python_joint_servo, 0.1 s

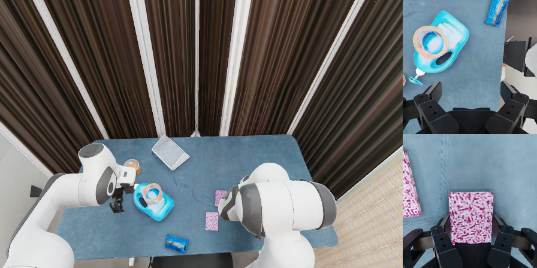R joints 3 10 -5 -163 6 173 -39, 352 -270 15, 0 0 -100, -23 -97 0, 59. L joints 1 -40 0 -155 0 112 45, 318 255 298, -4 -1 -100, -100 -2 4, 85. Camera -42 -60 1115, 65 -1 -76, -4 -100 -1
right.servo_j([0.056, 0.181, -0.085, -2.843, 0.102, 3.021, -0.682])
right.gripper.move(0.059)
left.servo_j([0.017, -0.706, 0.004, -2.700, -0.008, 1.950, 0.788])
left.gripper.move(0.085)

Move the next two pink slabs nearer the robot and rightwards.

right.servo_j([0.066, 0.163, -0.095, -2.849, 0.092, 3.009, -0.673])
right.gripper.move(0.085)
left.servo_j([0.054, -0.706, 0.070, -2.670, 0.041, 1.919, 0.856])
